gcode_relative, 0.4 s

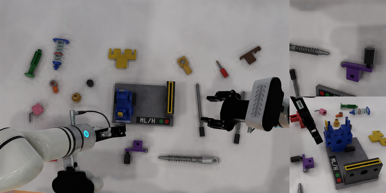R 349 -136 78, 18 66 -73, 97 -25 0, 45. L 301 71 47, 29 -47 -83, 1 87 -49, 0. Camera 158 9 917, 25 1 -97, 4 -100 0

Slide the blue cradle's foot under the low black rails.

T1 G91 G1 X0.0 Y0.0 Z0.0 A0.0 B0.0 C0.0 S44.8
T2 G91 G1 X2.1 Y0.0 Z0.6 A-0.1 B0.0 C0.2 S0.0
